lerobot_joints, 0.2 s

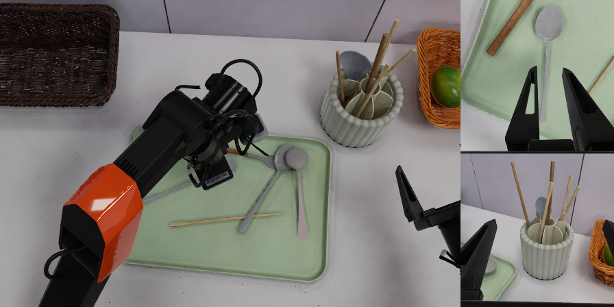R joints 6 76 -12 -71 15 0, 314 -249 235, 92 38 7, 38 -93 1, 96. L joints -38 132 -133 78 2 26, 348 72 83, 13 -8 -99, -89 -46 -8, 22. Camera 71 27 925, 33 2 -94, 5 -100 0
{"right_j1.pos": 6.3, "right_j2.pos": 75.7, "right_j3.pos": -11.7, "right_j4.pos": -70.7, "right_j5.pos": 15.5, "right_j6.pos": -0.2, "right_grip.pos": 99, "left_j1.pos": -38.0, "left_j2.pos": 132.3, "left_j3.pos": -132.7, "left_j4.pos": 77.6, "left_j5.pos": 2.2, "left_j6.pos": 25.9, "left_grip.pos": 23}

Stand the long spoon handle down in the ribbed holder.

{"right_j1.pos": 6.3, "right_j2.pos": 75.7, "right_j3.pos": -11.7, "right_j4.pos": -70.7, "right_j5.pos": 15.5, "right_j6.pos": -0.2, "right_grip.pos": 100, "left_j1.pos": -36.2, "left_j2.pos": 137.2, "left_j3.pos": -138.6, "left_j4.pos": 84.2, "left_j5.pos": 1.2, "left_j6.pos": 27.9, "left_grip.pos": 23}
